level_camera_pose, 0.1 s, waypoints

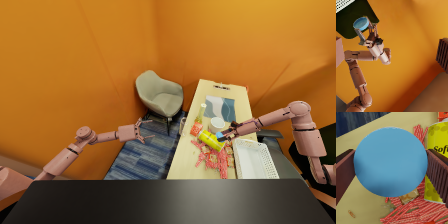R 303 554 324, -58 80 11, 56 30 77, 61. L -83 517 359, 98 -1 22, -18 -57 80, 81. Base. Camera 795, 0 73 69, 100 0 0
R576639331442580511556530577061 L479629340598499522482443580081 B500500500

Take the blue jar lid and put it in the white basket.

R582641329445583509554526580056 L474629339597500522481443580081
